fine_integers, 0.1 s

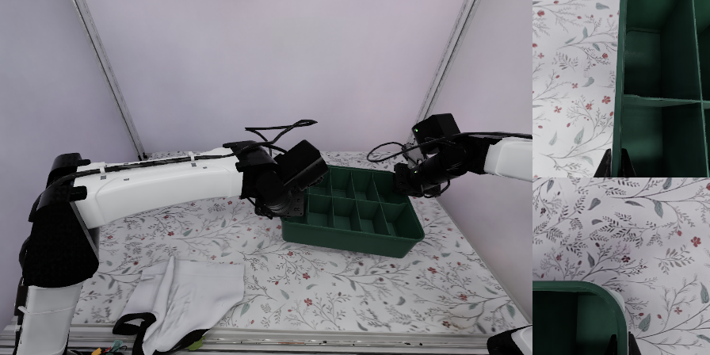R 376 -332 151, 52 5 -85, -14 -98 -15, 7. L 303 -22 162, 56 -14 -81, -12 -99 9, 6. Camera -91 5 579, 77 3 -64, 2 -100 -2
37624,-33210,15091,-29144,2716,-8177,680,30309,-2192,16180,28743,-1312,9057,619

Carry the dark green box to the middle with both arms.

40465,-31005,15071,-29390,3121,-8458,0,33733,103,15664,28506,-1596,8880,0
